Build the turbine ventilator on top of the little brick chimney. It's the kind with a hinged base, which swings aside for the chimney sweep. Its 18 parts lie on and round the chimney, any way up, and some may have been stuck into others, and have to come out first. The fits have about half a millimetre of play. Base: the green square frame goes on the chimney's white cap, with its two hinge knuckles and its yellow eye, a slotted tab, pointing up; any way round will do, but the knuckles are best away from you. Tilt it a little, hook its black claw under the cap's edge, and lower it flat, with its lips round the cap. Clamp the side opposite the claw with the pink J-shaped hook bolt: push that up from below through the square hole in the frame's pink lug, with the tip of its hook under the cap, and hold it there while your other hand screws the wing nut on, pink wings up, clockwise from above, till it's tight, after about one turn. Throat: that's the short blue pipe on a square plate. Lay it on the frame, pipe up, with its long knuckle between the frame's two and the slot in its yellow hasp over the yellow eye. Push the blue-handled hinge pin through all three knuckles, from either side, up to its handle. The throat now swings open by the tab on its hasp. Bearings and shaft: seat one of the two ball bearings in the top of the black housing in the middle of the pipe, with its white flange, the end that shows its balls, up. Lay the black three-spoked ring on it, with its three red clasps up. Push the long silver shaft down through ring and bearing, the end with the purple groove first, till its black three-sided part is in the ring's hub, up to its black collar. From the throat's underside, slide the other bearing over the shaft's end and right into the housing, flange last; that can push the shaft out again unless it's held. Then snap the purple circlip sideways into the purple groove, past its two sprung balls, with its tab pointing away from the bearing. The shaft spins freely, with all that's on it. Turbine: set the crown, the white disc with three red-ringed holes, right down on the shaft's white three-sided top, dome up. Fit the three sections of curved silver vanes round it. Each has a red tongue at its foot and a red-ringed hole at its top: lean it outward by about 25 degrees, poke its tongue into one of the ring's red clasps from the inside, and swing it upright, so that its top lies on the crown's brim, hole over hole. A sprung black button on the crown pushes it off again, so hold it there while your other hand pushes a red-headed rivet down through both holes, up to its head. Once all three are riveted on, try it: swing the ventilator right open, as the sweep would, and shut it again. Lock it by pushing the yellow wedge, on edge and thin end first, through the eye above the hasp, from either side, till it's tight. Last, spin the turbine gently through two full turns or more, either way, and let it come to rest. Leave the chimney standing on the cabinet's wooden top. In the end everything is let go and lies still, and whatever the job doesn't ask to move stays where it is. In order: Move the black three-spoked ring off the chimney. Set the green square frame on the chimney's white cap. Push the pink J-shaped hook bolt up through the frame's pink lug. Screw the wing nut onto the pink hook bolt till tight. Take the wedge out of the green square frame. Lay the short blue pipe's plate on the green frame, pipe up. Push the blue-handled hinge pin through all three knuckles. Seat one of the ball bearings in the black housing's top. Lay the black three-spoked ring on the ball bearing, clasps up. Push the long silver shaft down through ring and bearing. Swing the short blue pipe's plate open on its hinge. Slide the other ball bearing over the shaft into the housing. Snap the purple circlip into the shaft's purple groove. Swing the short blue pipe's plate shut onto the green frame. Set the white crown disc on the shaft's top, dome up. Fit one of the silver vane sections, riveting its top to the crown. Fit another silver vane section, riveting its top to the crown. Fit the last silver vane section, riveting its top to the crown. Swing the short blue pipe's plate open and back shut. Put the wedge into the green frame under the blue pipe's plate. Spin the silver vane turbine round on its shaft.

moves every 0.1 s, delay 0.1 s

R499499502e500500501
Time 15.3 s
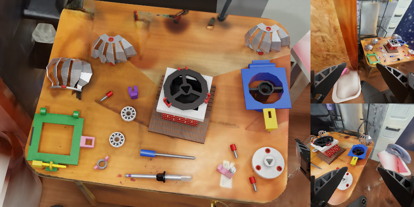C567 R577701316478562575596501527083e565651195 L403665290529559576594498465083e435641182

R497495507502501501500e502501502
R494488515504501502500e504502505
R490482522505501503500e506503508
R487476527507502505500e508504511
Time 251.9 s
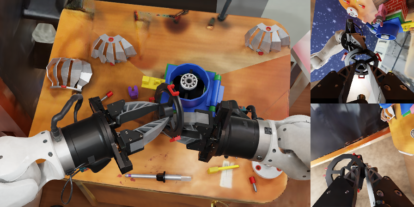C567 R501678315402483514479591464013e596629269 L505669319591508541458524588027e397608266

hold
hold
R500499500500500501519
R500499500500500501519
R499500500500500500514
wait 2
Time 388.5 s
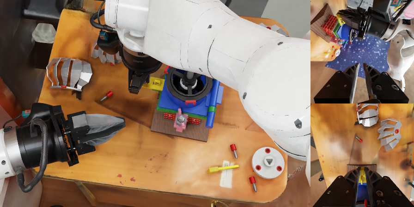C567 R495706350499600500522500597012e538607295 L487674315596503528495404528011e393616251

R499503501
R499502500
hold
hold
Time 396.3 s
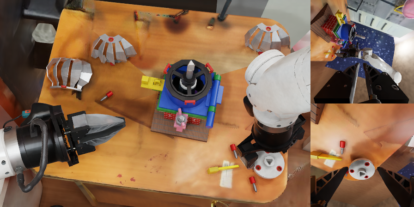C567 R559726311511597478589500545081e564592298 L487674315596503528495404528011e393616251

R501506499
R501504500
R500502500
R500502500
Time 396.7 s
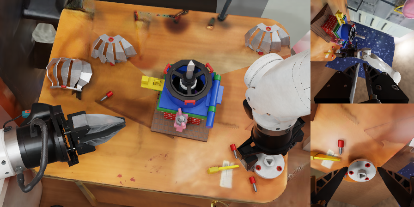C567 R560728311512597478589500545081e563593298 L487674315596503528495404528011e393616251

R500502500
hold
R500500501500500500460
R500500501500500500460
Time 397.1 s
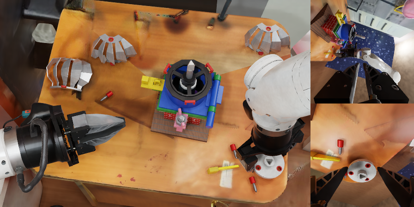C567 R560728311511597478589500545068e563594298 L487674315596503528495404528011e393616251

R500500500500500500460
R500500500500500500460
R500500500500500500460
hold
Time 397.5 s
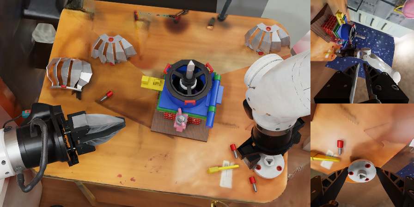C567 R560728311511597478589500545068e563594298 L487674315596503528495404528011e393617251

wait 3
R500497500 L506502501500501500540
R499494500501499501490 L512503501500502501540
R499491501 L515504501500503501540
R500491501501500501490 L514503502500502500537
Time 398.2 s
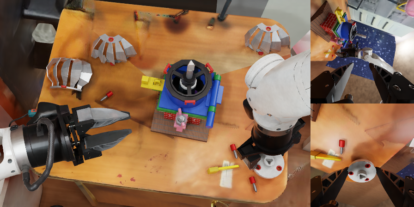C567 R559727311511597479589500546068e564592298 L491675315597504525496404528056e394618253

R500491501 L514504501500502500525
R500491500501499501490 L513504501500502501510
R499492501 L511504501500502501500
R499493501502499502490 L512504502500502501500
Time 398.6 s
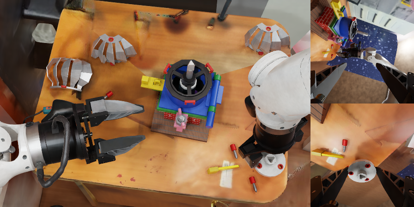C567 R559723311509597480589501546068e566588298 L496676315597504523497404528081e397620256

R498494501503499504490 L513505501499502501500
R498494500502499504490 L514504501499502500500
R498494500502499504490 L514504501500502500500
R497494501503499504490 L514504501500502501500
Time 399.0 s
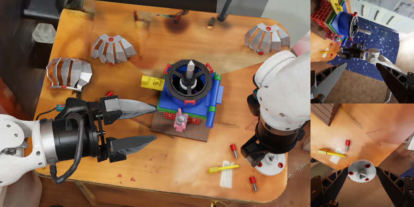C567 R558721311504599484588504548068e568585298 L502678315598505520499404529081e399623258

R498494501503499503490 L513505501
R498495500502499503490 L511504501500502500500
R498496500502499503490 L512504501
R497496501503499504490 L513504502500502501500
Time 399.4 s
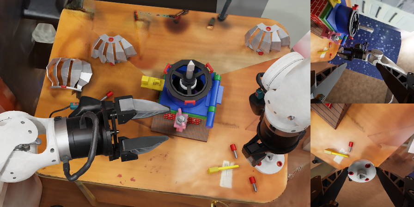C567 R557720311500599487587507549068e571582297 L507679316598505517500404529081e402625261

R496495501503499505490e513495496 L514504501
R497495500503499505490e514495496 L513504501500502501500
R495495501503499505490 L514505501
R495494501503499505490 L514505502500502501500
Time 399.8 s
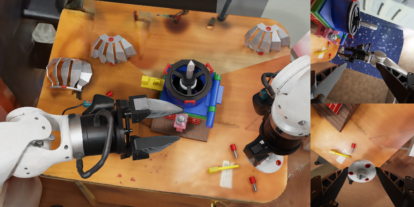C567 R556718312493599492586510551068e575580295 L513681316599506515502404529081e406627264

R496495501503499504490 L511504501
R497495500502499503490 L511504501500502500500
R496495501503499504490 L513505501500503501500
R496495502503499505490 L514504501
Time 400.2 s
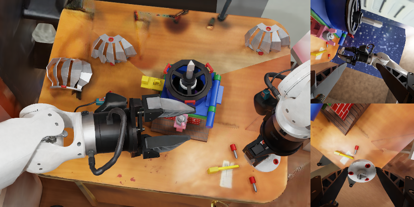C567 R554716312487599496584513553068e578579294 L518682316599507511503404529081e410629266

R497495500503499505490 L513504502500502501500
R496494501503499504490 L514505501500502500500
R496494500503499504490 L514504501500502500500
R496495501503499504490 L511504500500502501500
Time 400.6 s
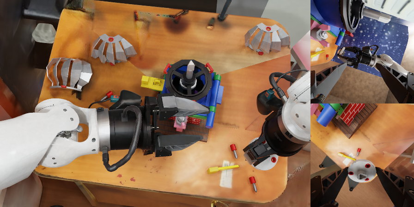C567 R553714313481598501582516554068e581577293 L524684317599507509504404529081e414630269

R495492500504498506490 L505503500
R492489502506497509490
R492488502507498510490
R491488501507498510490e520497489
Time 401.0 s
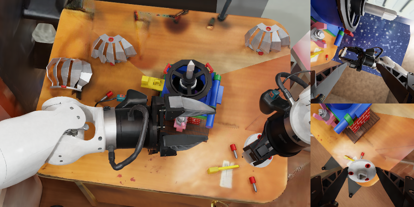C567 R550711314469595508578521559068e586575290 L525684317599508508505404528081e415631270

R491488500506497510490 Le501496504
R489487502506498510490 Le501496504
R494492502504499505490
R495492501504498506490
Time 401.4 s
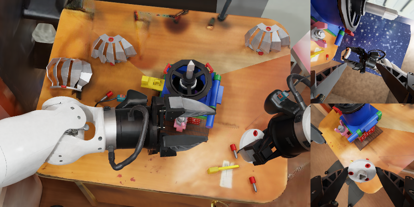C567 R547707314458590514574525563068e593575286 L525685317599508507506404529081e415630271

R492489502506498509490
R492488501506498509490
R494492500504498505490
R494492501505499506490
